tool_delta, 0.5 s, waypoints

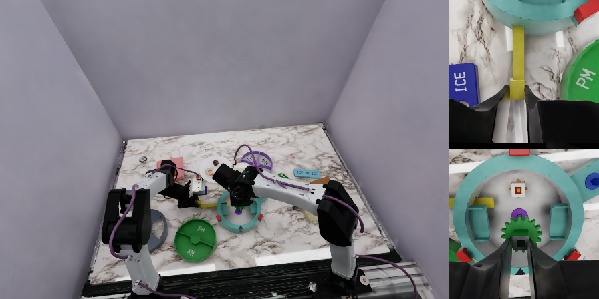R 43 785 401, 1 90 44, 100 -3 4, 18. L -129 834 423, 77 64 3, 4 0 -100, 15. Camera 882, -2 76 65, 100 2 0

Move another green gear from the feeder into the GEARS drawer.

R500672471473502559487 L500500500500500500486
